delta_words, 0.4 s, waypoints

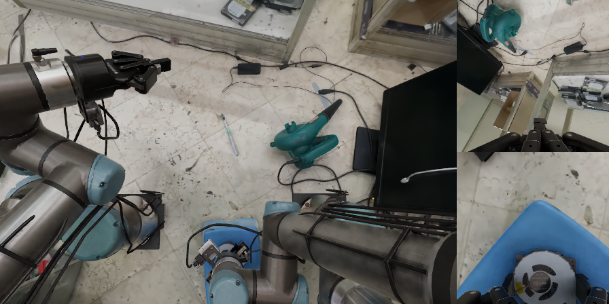R 1 804 -193, 1 100 -1, 72 1 69, 73. L -129 459 257, 75 49 45, -64 36 68, 0. Camera 956, 0 99 17, 100 0 0

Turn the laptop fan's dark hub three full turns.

R right 0 tipaway 0 open 14 L right 0 tipaway 0
